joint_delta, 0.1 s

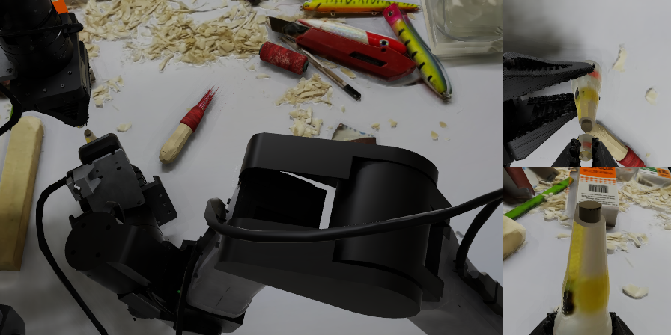R joints 76 125 50 51 49 14, 239 163 32, 88 39 -27, 42 -90 9, 25. L joints -11 94 76 -78 8 -112, 256 178 119, -13 -12 -98, 97 19 -15, 9. Camera -112 -1 739, 44 0 -90, -1 -100 0

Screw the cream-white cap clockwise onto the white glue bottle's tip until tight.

R500500500500500500490 L496503495506501496497
